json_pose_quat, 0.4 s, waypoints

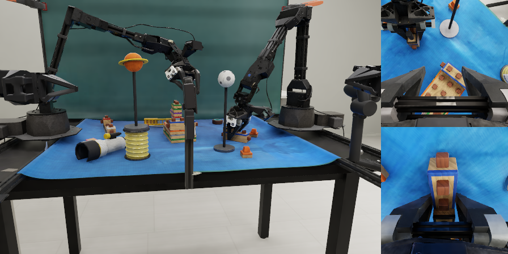R -32 -195 15, 17 20 -97, -74 67 1, 31. L -2 -43 187, -51 -38 -77, -68 72 10, 56. Camera -979 107 274, 96 -14 -22, -15 -99 0
{"right": {"position": [-0.032, -0.195, 0.015], "rotation": [0.118, -0.401, 0.907, 0.056], "gripper": 0.031}, "left": {"position": [-0.002, -0.043, 0.187], "rotation": [0.329, 0.362, -0.868, 0.081], "gripper": 0.056}}

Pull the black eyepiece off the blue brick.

{"right": {"gripper": 0.019}, "left": {"position": [0.014, -0.137, 0.099], "rotation": [0.351, 0.379, -0.845, 0.142]}}
